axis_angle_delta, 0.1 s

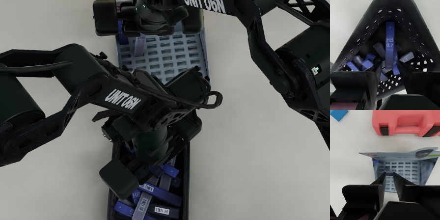R 463 10 127, 34 16 -93, 12 -99 -12, 17. L 220 -9 44, -12 -6 -99, 67 -74 -3, 32. Camera -13 -13 838, 40 -2 -92, -2 -100 1

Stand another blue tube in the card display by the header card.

right position: -0.2 -0.2 -0.7; rotation: -0.18 0.95 0.25 1.1; gripper: 0.0
left position: -0.1 0.0 -0.4; rotation: -0.03 0.41 0.91 0.5; gripper: 3.3
